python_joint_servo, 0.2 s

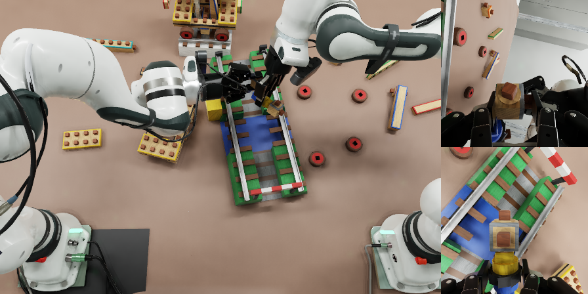R joints -31 79 95 -111 -55 100 -151, 372 -96 195, -36 24 -90, -68 59 43, 45. L joints -42 23 -6 -121 -142 130 58, 423 -79 215, 23 -96 -15, 25 -9 96, 43. Camera -93 19 1035, 35 1 -94, 0 -100 -1
right.servo_j([-0.540, 1.381, 1.659, -1.932, -0.960, 1.751, -2.637])
right.gripper.move(0.045)
left.servo_j([-0.737, 0.409, -0.107, -2.118, -2.470, 2.275, 1.005])
left.gripper.move(0.043)

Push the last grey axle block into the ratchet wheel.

right.servo_j([-0.537, 1.372, 1.660, -1.927, -0.962, 1.739, -2.637])
right.gripper.move(0.005)
left.servo_j([-0.742, 0.375, -0.103, -2.192, -2.484, 2.279, 1.056])
left.gripper.move(0.003)
